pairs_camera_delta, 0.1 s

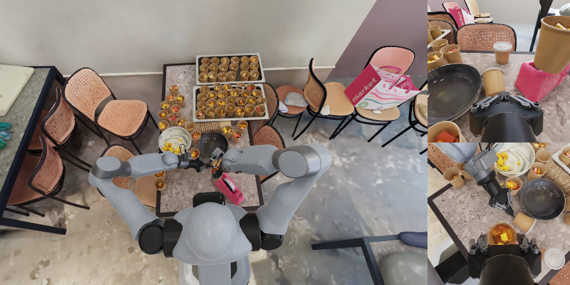R 17 159 1217, -24 28 93, 57 -73 37, 68. L -10 150 1381, 78 18 59, 15 87 -47, 0. Camera 1356, -1 -47 -88

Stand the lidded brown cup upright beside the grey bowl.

R: position x=-9 y=+14 z=+0 rotation rx=+0.0 ry=-0.7 rz=-1.3 grip=-6 | L: position x=-3 y=-1 z=-2 rotation rx=+0.1 ry=-0.1 rz=+0.0 grip=+1
